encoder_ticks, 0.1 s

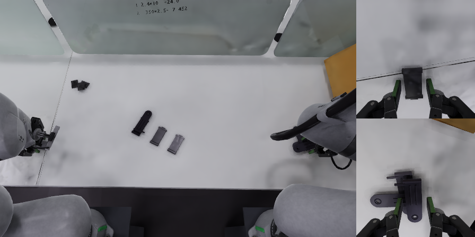R joints -28 2 0 -168 0 170 48, 288 -460 30, 0 0 -100, -96 -27 0, 47. L joints 12 10 24 -164 18 177 120, 295 525 17, 2 12 -99, -99 16 0, 49. Camera 3 2 849, 43 1 -90, 0 -100 -1
1726,2068,2047,134,2052,3983,2590,47,2188,2162,2325,187,2247,4065,3414,49

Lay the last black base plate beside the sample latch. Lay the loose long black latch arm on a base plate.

1726,2082,2049,140,2055,3989,2582,48,2193,2173,2318,193,2244,4070,3415,49
